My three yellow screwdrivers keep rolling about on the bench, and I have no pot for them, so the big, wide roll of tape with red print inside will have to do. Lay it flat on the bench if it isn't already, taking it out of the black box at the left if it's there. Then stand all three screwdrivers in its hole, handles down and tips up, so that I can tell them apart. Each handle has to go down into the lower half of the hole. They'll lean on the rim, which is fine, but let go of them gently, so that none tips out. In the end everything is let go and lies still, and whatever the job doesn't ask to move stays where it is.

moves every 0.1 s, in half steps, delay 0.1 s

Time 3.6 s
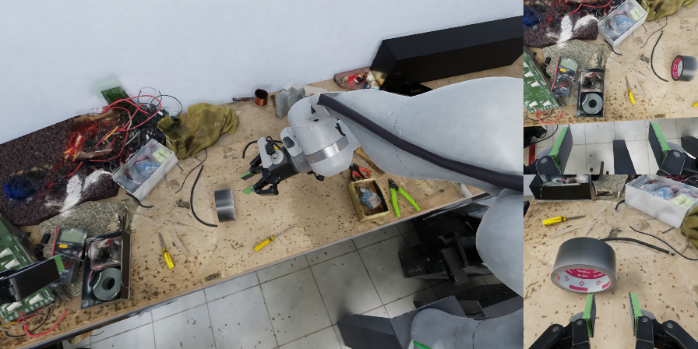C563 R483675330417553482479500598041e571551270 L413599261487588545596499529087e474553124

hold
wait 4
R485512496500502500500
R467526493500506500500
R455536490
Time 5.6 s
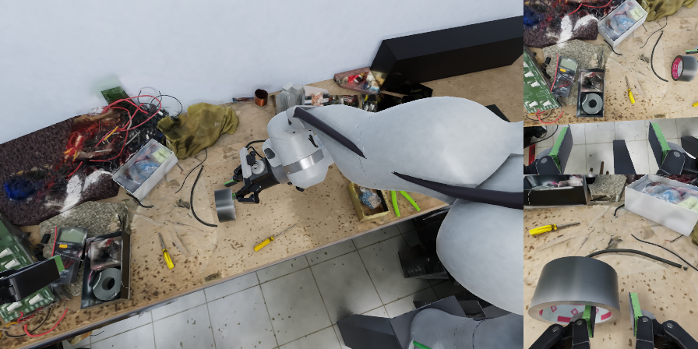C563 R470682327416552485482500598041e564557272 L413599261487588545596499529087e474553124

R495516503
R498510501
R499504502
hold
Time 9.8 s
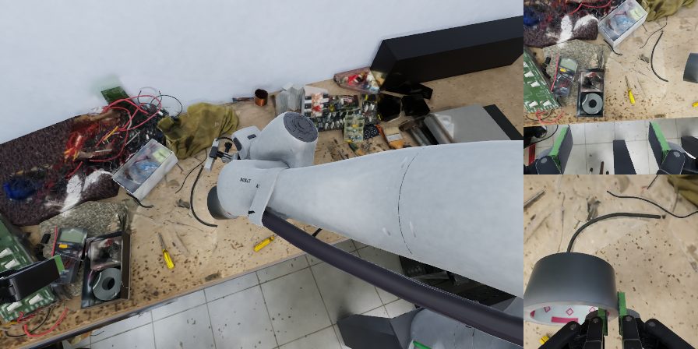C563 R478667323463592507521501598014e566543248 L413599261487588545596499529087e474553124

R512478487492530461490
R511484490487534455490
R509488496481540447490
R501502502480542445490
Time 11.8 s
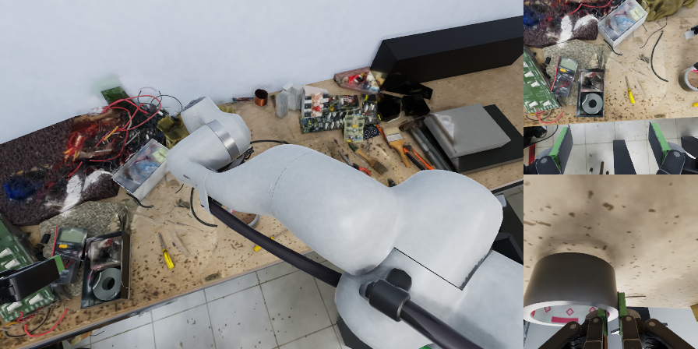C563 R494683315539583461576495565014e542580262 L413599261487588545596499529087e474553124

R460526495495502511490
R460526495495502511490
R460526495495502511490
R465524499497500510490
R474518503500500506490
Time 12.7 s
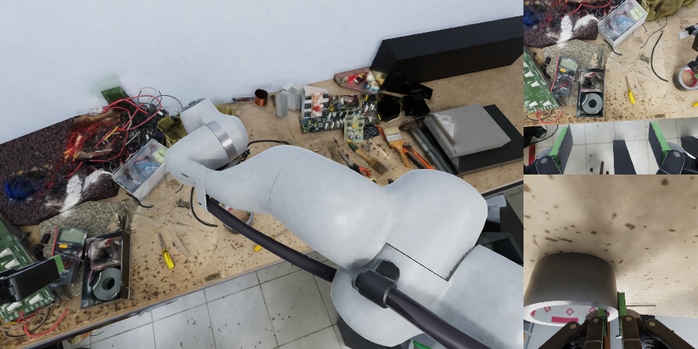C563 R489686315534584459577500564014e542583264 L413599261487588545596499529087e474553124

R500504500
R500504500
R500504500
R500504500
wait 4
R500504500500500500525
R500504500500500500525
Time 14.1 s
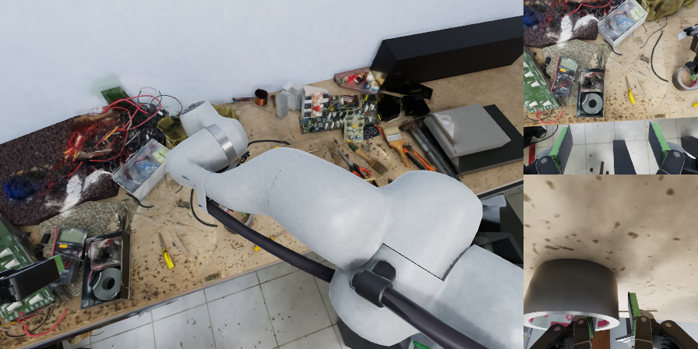C563 R489689315534585459577500564039e542584264 L413599261487588545596499529087e474553124

R502486499
R502486499
R503486497
R503488495
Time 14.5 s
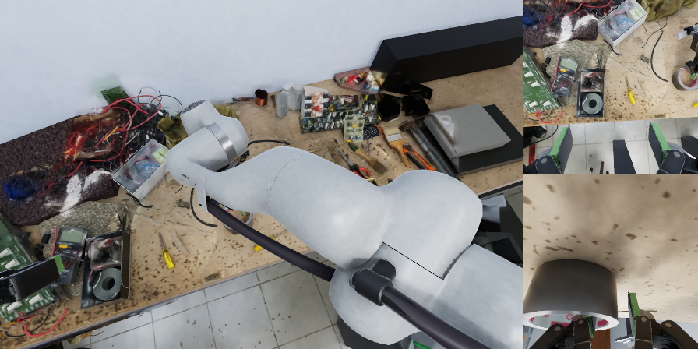C563 R488688315534585459577500564039e542584264 L413599261487588545596499529087e474553124

R503490495
R503492495
R500470500
R497448505
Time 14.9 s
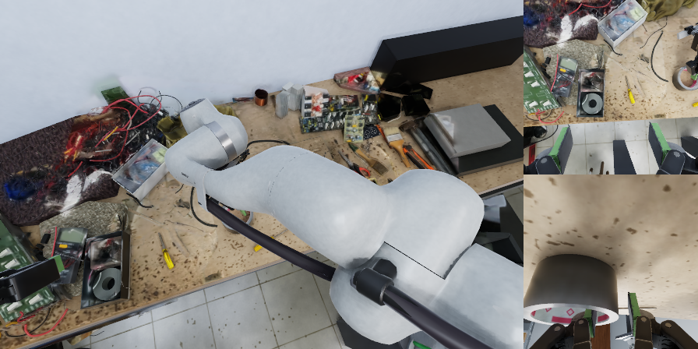C563 R488686315534584458577501564039e542583265 L413599261487588545596499529087e474553124

R501426521505496503500
R509414536511492505500
R542436561521480514500
R576462579531466523500
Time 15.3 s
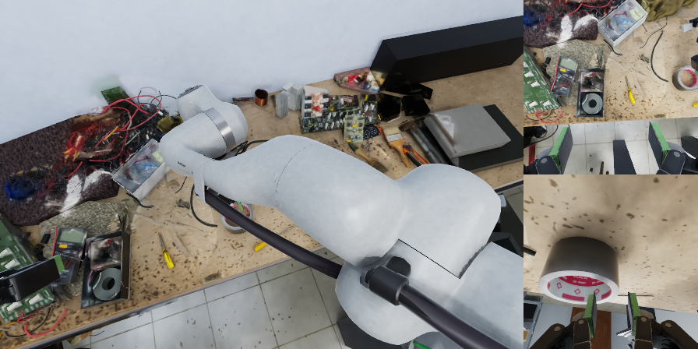C563 R487677317531586460576502564039e544578264 L413599261487588545596499529087e474553124

R607490593539456533500
R629504589542450538500
R642508580538446543500
R646506574537444545500
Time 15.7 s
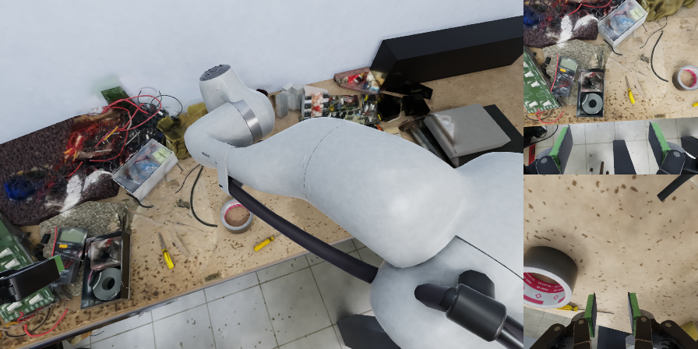C563 R496674335519596482564502577039e551564261 L413599261487588545596499529087e474553124

R646508573535442549500
R641510575532442552500
R630512572525444554500
R615512572520448555500
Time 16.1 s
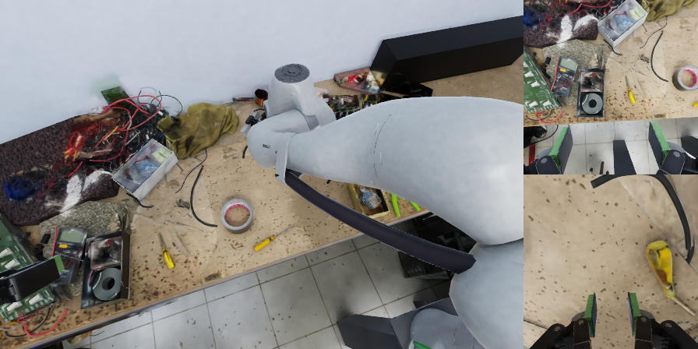C563 R515677351496600501540501591039e564550260 L413599261487588545596499529087e474553124

R582506549516462540500
R569504550515466535500
R557506549515466535500
R545508541512468532500
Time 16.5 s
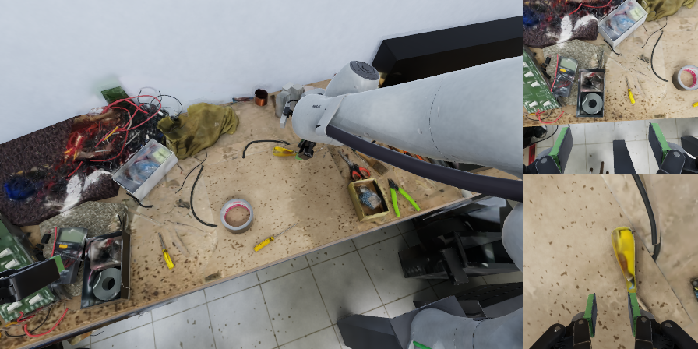C563 R529678362469595503520503598039e577547270 L413599261487588545596499529087e474553124

R546508537510474525500
R529506522507484514500
R508506510504488507500
R491506502504492501500
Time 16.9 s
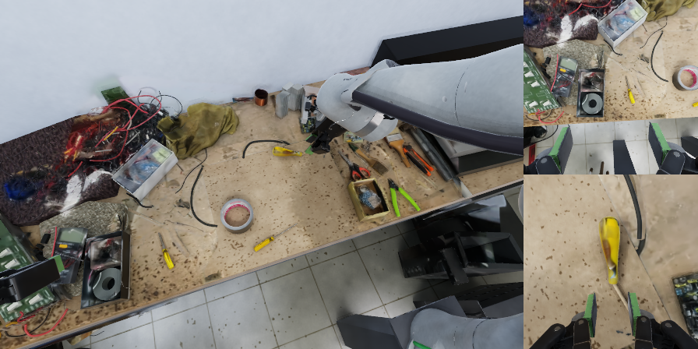C563 R536678366459591503512502599039e583547274 L413599261487588545596499529087e474553124

R486508498504492501500
R492508500504494499500
R498510501504496499500
R503510505
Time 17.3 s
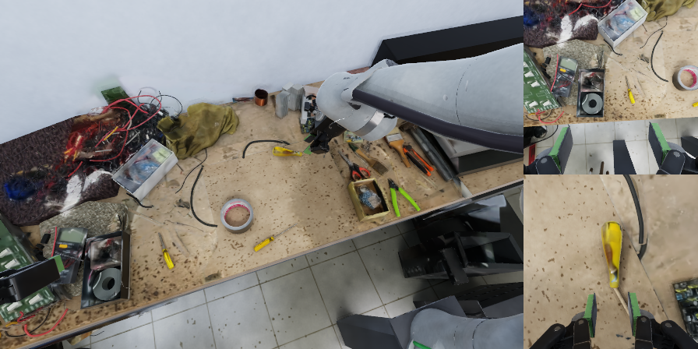C563 R534678366457590503509502600039e583547275 L413599261487588545596499529087e474553124

R503510505
R503510503
R503510503
R503506503
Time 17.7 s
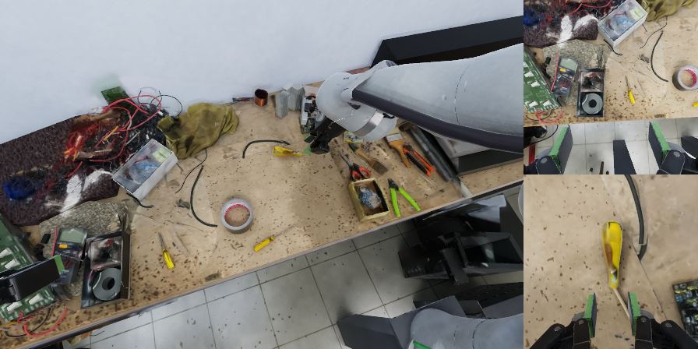C563 R535679366458591503508501600039e583547275 L413599261487588545596499529087e474553124

hold
hold
hold
hold
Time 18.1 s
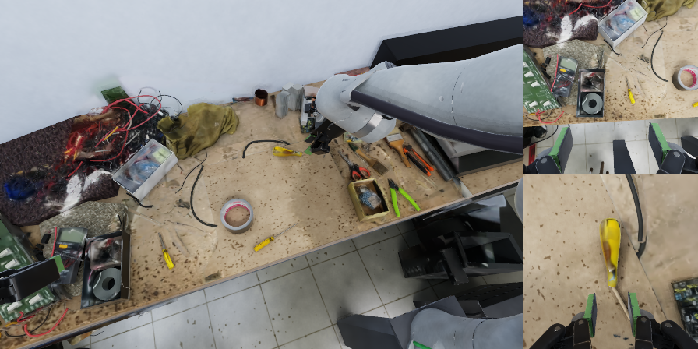C563 R535680366458591504509500600039e583548275 L413599261487588545596499529087e474553124

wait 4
R492516500
R485534502
R479548503
R476560504
R479558509
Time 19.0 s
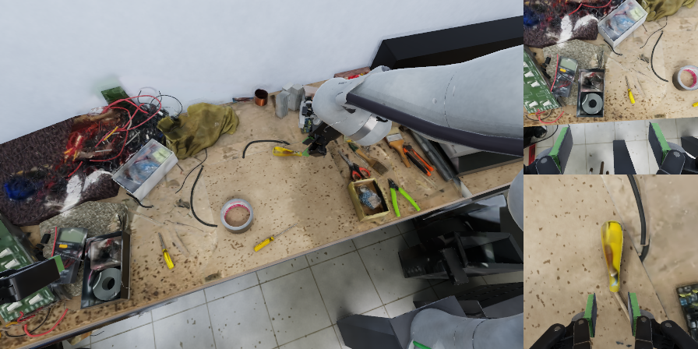C563 R533684366458591504509500600039e581549277 L413599261487588545596499529087e474553124

R480550511
R484540512
R486532513
R491520512
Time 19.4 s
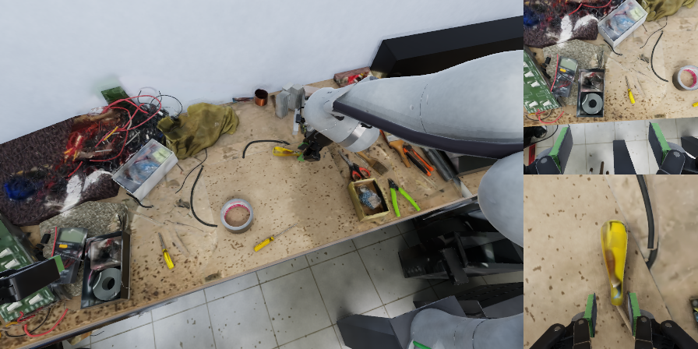C563 R530690366459591504509500600039e579553279 L413599261487588545596499529087e474553124

R493512511
R497506510
R498504508
R500502506
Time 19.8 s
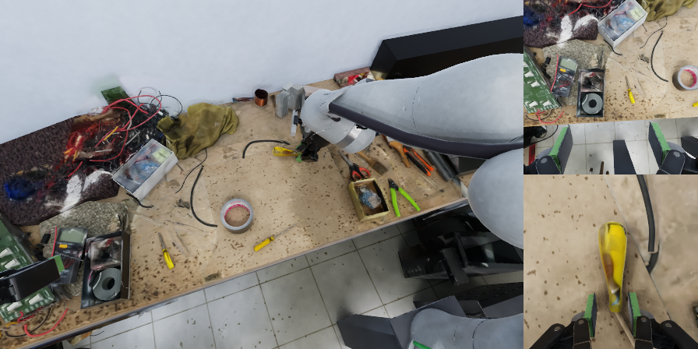C563 R529691366459591504509500600039e578555280 L413599261487588545596499529087e474553124

R501504504
hold
hold
hold
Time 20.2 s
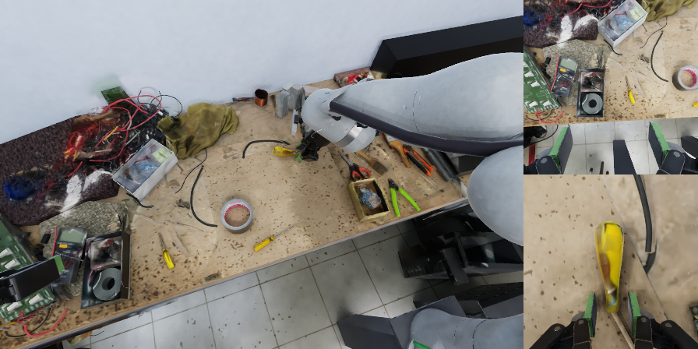C563 R530692367458591504509500600039e578555281 L413599261487588545596499529087e474553124

hold
hold
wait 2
R501498498500502500460
R501498498500502500460
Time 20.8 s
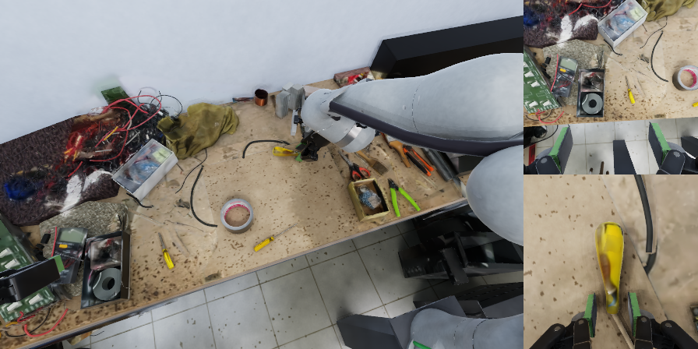C563 R529692367458591504509500600038e578555281 L413599261487588545596499529087e474553124

R501498498500500500462
R501498498500500500478
R501498498500500500481
R501498498500500500481
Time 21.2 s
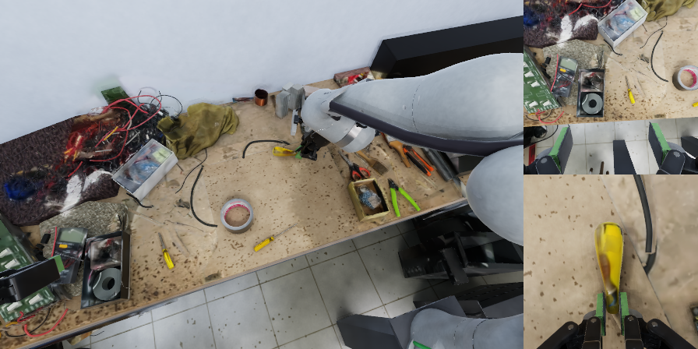C563 R529692367458591504509500600018e578555281 L413599261487588545596499529087e474553124

R501498498500500500481
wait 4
R499472496499502498490
R500444494
R480416468497520489490
R463396438496538478490
R451392406492550469490
R445398388490554466490
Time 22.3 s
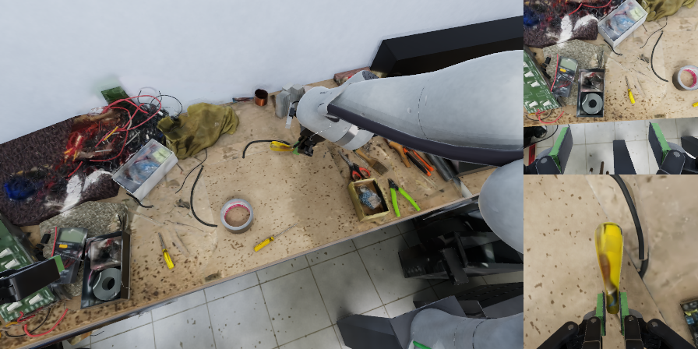C563 R524682365465593508523501597018e577550274 L413599261487588545596499529087e474553124

R465426406492540475490
R478432413490542475490
R504456445493532481490
R500446438488542476490
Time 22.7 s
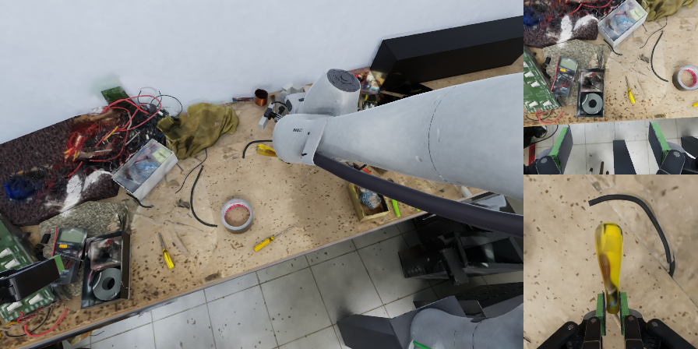C563 R514671352477597510542500591018e574543260 L413599261487588545596499529087e474553124

R481436416483552473490
R483442425484544475490
R462430411483552473490
R452434402475562468490
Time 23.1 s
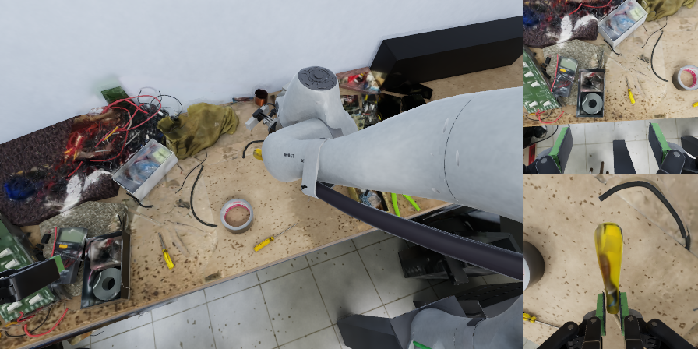C563 R508665340488599506561503579018e573541253 L413599261487588545596499529087e474553124

R440436391468576464490
R429450386464582463490
R426466391464584463490
R421494394461586467490
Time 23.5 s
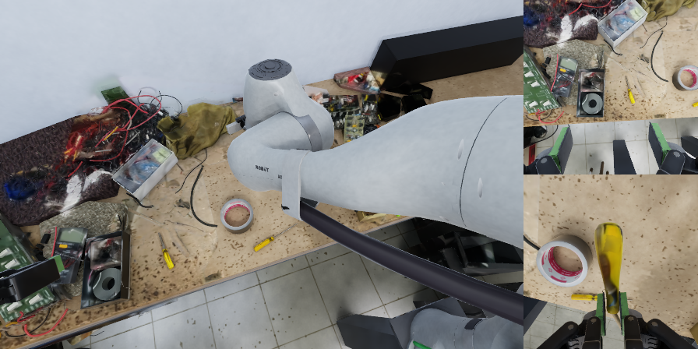C563 R498657322499599489584506554018e571541249 L413599261487588545596499529087e474553124

R413518394458588472490
R416530403458580478490
R423530411462574481490
R442520437471558486490
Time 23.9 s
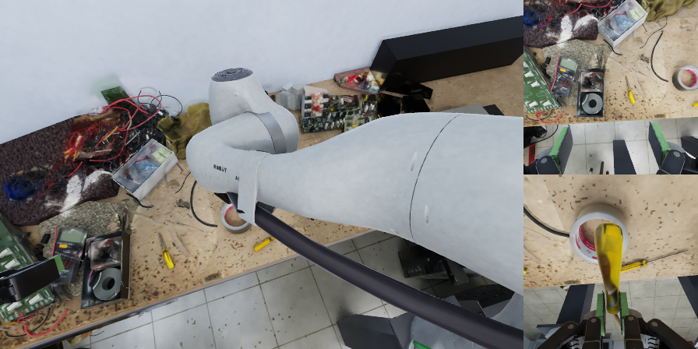C563 R483659301499594465599505509018e563546249 L413599261487588545596499529087e474553124

R462508457476544489490
R483496479484528491490
R495490495489516493490
R501490502494510492490
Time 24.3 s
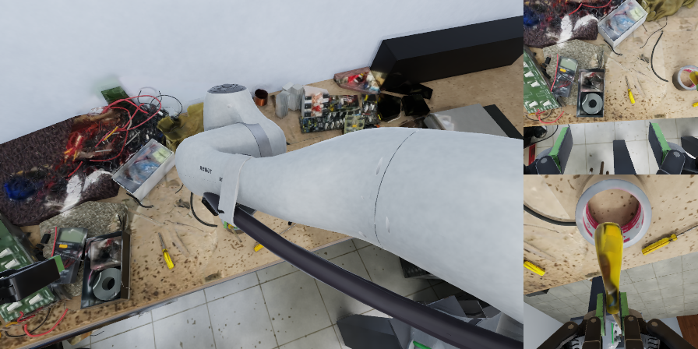C563 R478661295494590458600503493018e560548249 L413599261487588545596499529087e474553124

R503490503496508493490
R502492501496506493490
R502492501496506493490
R501494502498504493490
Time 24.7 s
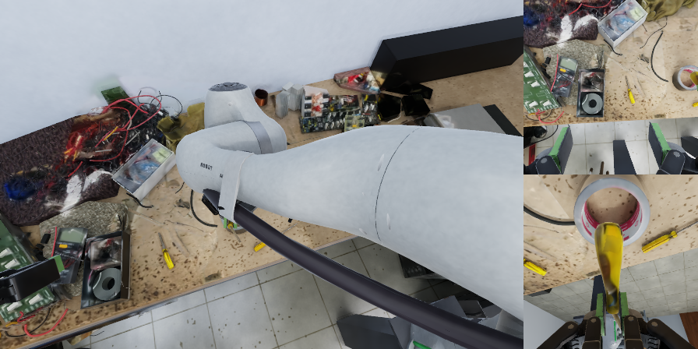C563 R478661295494590457600502492018e560548250 L413599261487588545596499529087e474553124

R503498505
R503502505
R503506505
R503506503
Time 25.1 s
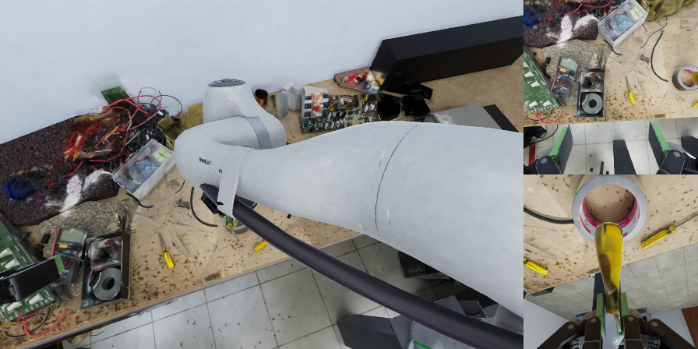C563 R478660295495590456599501489018e560549250 L413599261487588545596499529087e474553124

R503504503
R504500501
R504498501
R504498501
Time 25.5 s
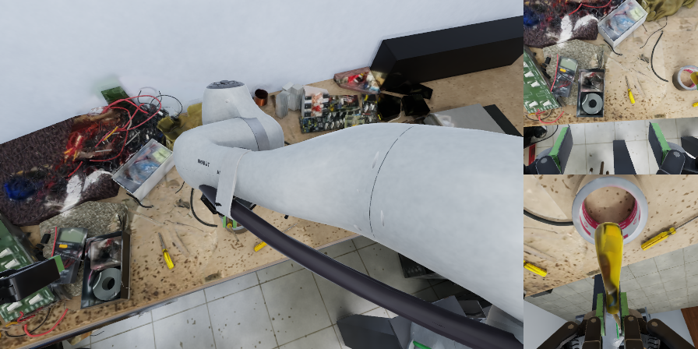C563 R477660295495590456599500490018e560549250 L413599261487588545596499529087e474553124

R504498501
R504498501
R502498499
R502498499
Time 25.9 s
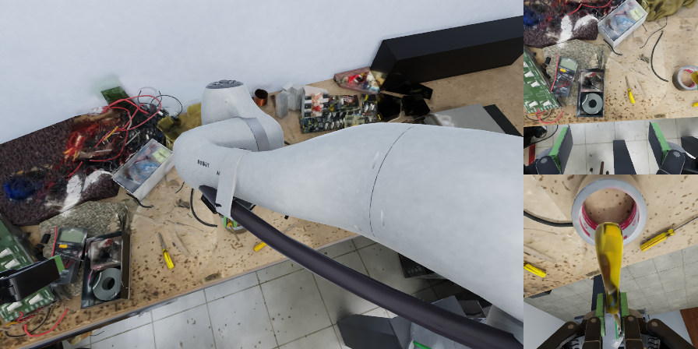C563 R478660296496590456600500490018e560549251 L413599261487588545596499529087e474553124

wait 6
R501508504496500501490
R501520511493500502490
R500530515493500502490
R498540516493500502490
R492548514
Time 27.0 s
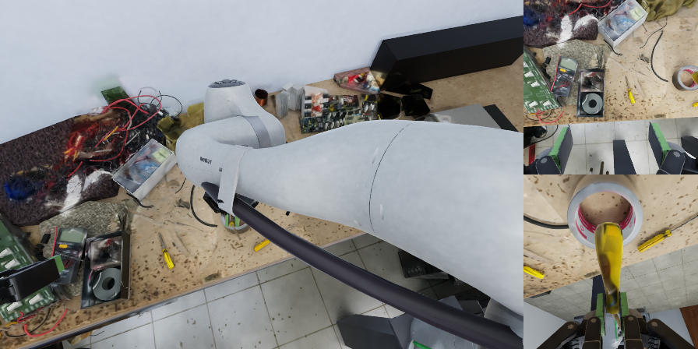C563 R479662297496589455599499489018e559550252 L413599261487588545596499529087e474553124

R489550511497498503490
R484550512497496505490
R482550512498496508490
R480550513498498508490
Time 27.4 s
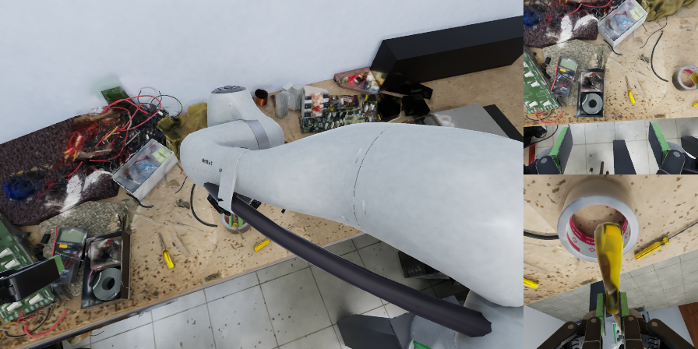C563 R481667297499589454599496490018e557552253 L413599261487588545596499529087e474553124

R481550516499498510490
R479550515499500510490
R480548513499500510490
R478536511499500510490
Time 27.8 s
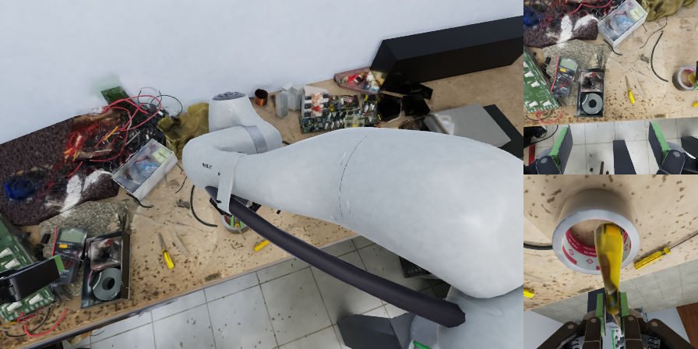C563 R481672298500589454599495490018e556554255 L413599261487588545596499529087e474553124

R477528510499500512490
R477520508499500512490
R477516508499500512490
R477514508497500512490
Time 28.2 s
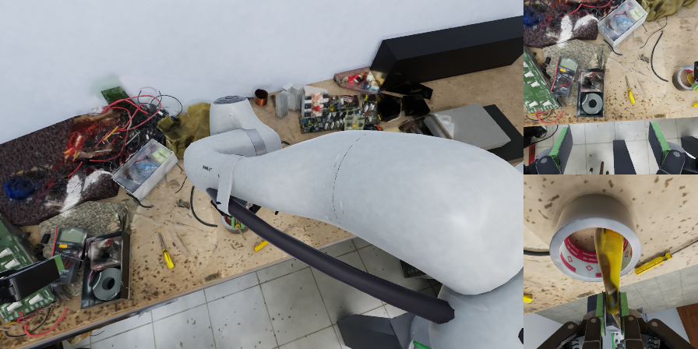C563 R481674299500589454599495490018e555555255 L413599261487588545596499529087e474553124

R477514508497500510490
R481514507498500508490
R488514507
R493510504
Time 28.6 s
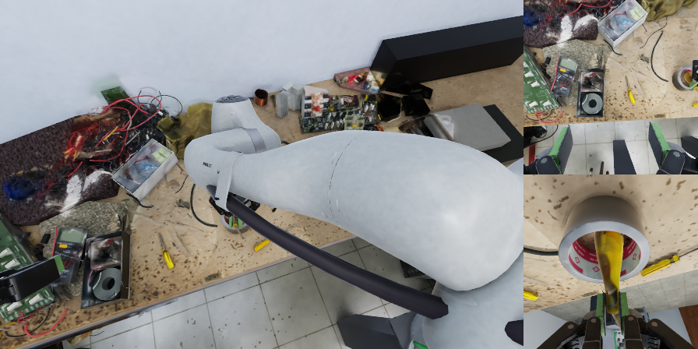C563 R479675300496588453600499490018e554556256 L413599261487588545596499529087e474553124

R496502501
R500498500
hold
R502498499
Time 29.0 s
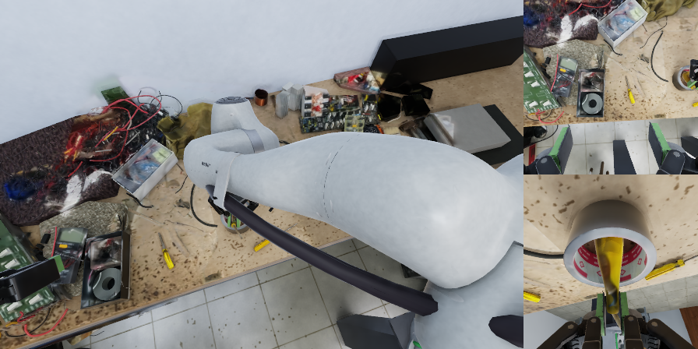C563 R478676300496588453600500490018e554557256 L413599261487588545596499529087e474553124

R502498499
R502498499
R502498499
R502498499
R502498499
R502498499
R502498499
R502498499
R502498499
R502498499
R502498499
R502498499
R502498499500500500514
R502498499500500500513
R502498499500500500513
R502498499500500500506
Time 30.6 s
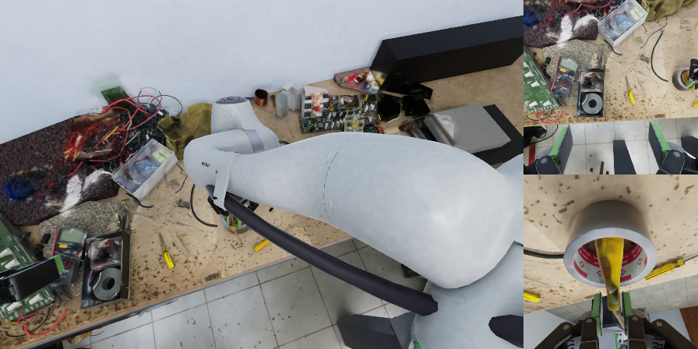C563 R478676300496588453600500490031e554557256 L413599261487588545596499529087e474553124

R502498499
R502498499
R502498499
R502498499
R502498499
R502498499
R503498497
R504474507
R505450518
R531434523509482498500
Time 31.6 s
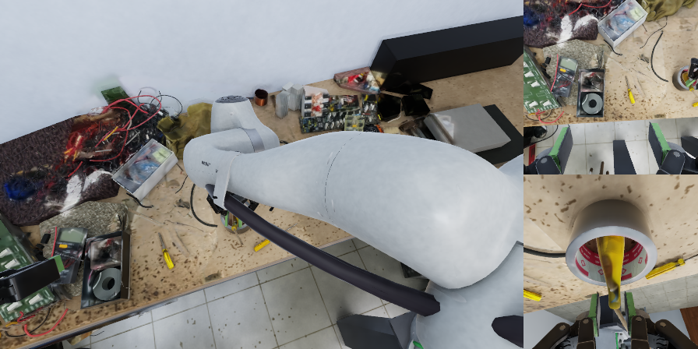C563 R478675300495588453600500490031e554556256 L413599261487588545596499529087e474553124

R555428527517462498500
R587448515529434500500
R608470498537414502500
R616494484540402507500
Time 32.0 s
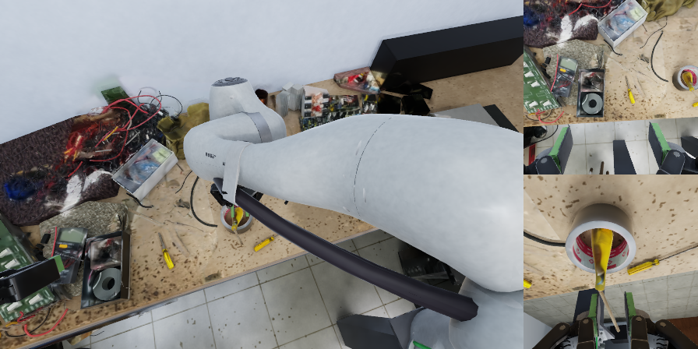C563 R487665305505593463599501515031e561550253 L413599261487588545596499529087e474553124

R614506475542398513500
R604514476540396521500
R595514478538394527500
R577516482533394532514
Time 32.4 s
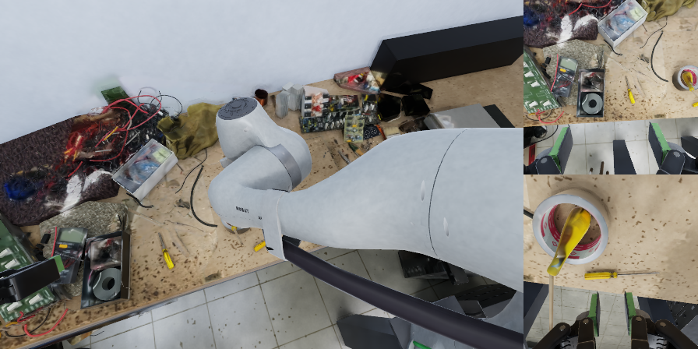C563 R499667303511598483582501557031e570541247 L413599261487588545596499529087e474553124

R562518484530394535514
R547520486525394538513
R537522487520394541500
R529520491514404539500
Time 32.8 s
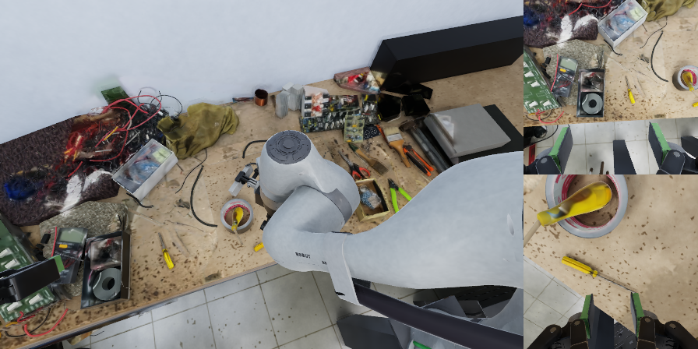C563 R508671301497600499541502591045e582534244 L413599261487588545596499529087e474553124

R522516496509418536500
R514508502507440527500
R510506503505442526500
R506506502503444526500
